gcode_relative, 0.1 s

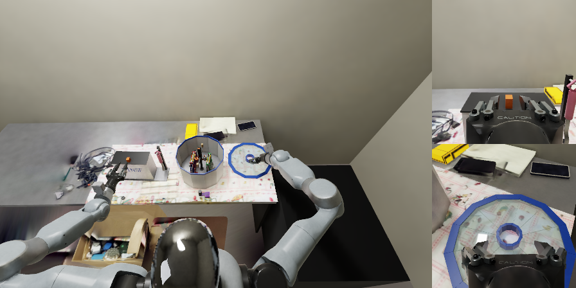R 710 -340 76, 59 26 -76, 41 -91 1, 87. L 603 439 240, 98 -9 -20, -9 -100 0, 39. Camera -51 -62 1164, 64 -2 -77, -5 -100 -2

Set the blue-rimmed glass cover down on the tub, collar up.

T1 G91 G1 X11.0 Y5.5 Z-15.4 A0.0 B0.0 C0.0 S88.2
T2 G91 G1 X0.0 Y0.0 Z0.0 A0.0 B0.0 C0.0 S40.1
